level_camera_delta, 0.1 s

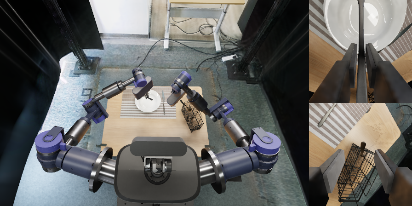R 175 1077 586, 19 93 30, 68 -35 65, 40. L -51 1150 643, 15 99 2, 68 -11 72, 11. Camera 1315, 1 89 46, 100 -1 0

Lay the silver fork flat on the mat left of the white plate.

R506506499499505493501 L490507502503506503496
